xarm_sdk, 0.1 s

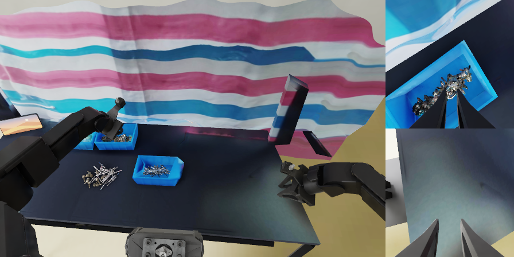R 377 -304 125, 15 56 -82, 97 -25 0, 27. L 614 254 69, 41 -25 -88, -53 -85 -1, 12. Camera 4 -29 883, 62 1 -79, 5 -100 3
right.set_servo_cartesian([377.1, -304.4, 124.7, 180.0, -35.2, 75.4])
right.set_gripper_position(231)
left.set_servo_cartesian([613.5, 253.8, 69.4, -179.6, -28.4, -32.0])
left.set_gripper_position(104)

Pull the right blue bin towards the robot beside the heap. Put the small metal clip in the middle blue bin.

right.set_servo_cartesian([377.1, -304.2, 124.7, 180.0, -35.2, 75.5])
right.set_gripper_position(239)
left.set_servo_cartesian([616.9, 262.4, 51.1, -179.8, -28.1, -30.7])
left.set_gripper_position(0)
